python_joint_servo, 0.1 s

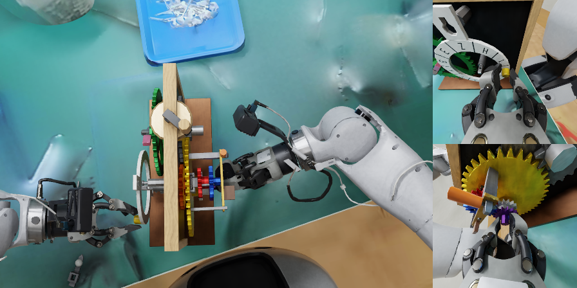R joints -75 -62 61 -79 3 -41 64, 302 -24 126, -6 98 -19, 53 -13 -84, 18. L joints 33 -42 6 -67 90 -43 66, 285 143 134, -26 -93 -26, -96 27 1, 15. Camera 233 5 946, 17 -5 -98, -30 -96 0
right.servo_j([-1.308, -1.085, 1.065, -1.384, 0.046, -0.716, 1.121])
right.gripper.move(0.018)
left.servo_j([0.570, -0.728, 0.111, -1.178, 1.572, -0.750, 1.149])
left.gripper.move(0.015)

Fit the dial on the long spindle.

right.gripper.move(0.014)
left.servo_j([0.575, -0.732, 0.106, -1.191, 1.560, -0.750, 1.128])
left.gripper.move(0.000)
